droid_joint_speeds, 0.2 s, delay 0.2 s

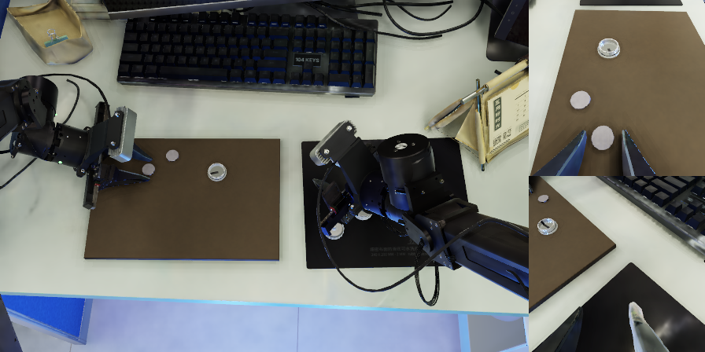R joints 25 101 45 17 -17 -16, 366 -73 53, 52 58 -63, 75 -67 0, 42. L joints 7 128 83 -54 52 100, 384 218 23, 0 -80 -60, -100 -1 2, 32. Camera 23 -9 861, 38 4 -92, 3 -100 -3

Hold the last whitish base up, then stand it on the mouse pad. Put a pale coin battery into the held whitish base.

[0.15, 0.23, 0.28, -0.05, -0.11, -0.11, 0.52, 0.00, 0.00, 0.00, 0.00, 0.00, 0.00, 0.63]
